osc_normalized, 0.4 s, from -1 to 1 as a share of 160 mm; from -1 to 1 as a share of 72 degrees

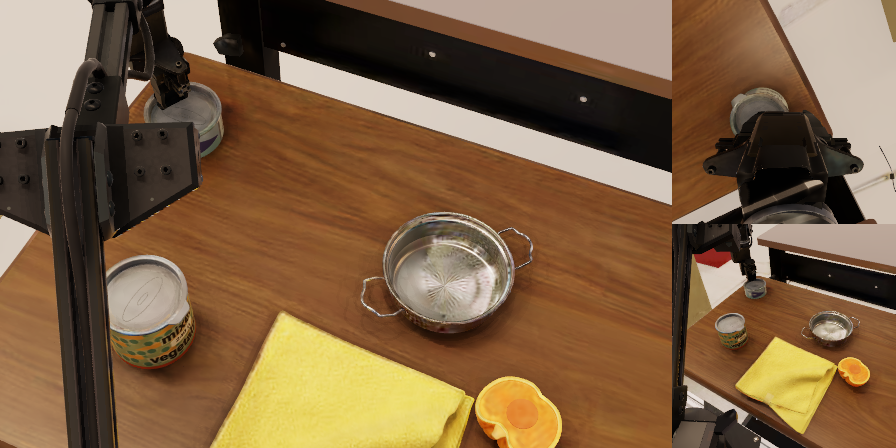R 420 226 53, 2 3 -100, 51 86 4, 33. Camera -17 -117 613, 52 22 -82, 39 -92 0

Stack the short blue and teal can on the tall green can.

[0.008, 0.000, -0.061, 0.000, 0.000, 0.000, -0.39]
